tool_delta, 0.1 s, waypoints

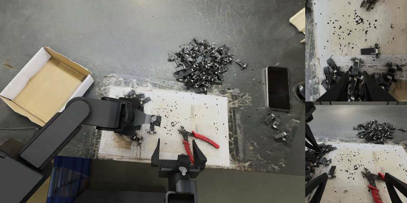R 67 518 29, 3 37 93, 100 1 -3, 99. L -42 541 111, 39 91 13, -14 20 -97, 25. Camera 600, -1 96 29, 100 1 0

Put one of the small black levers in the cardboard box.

R500500500500500500499 L501504506500499499501
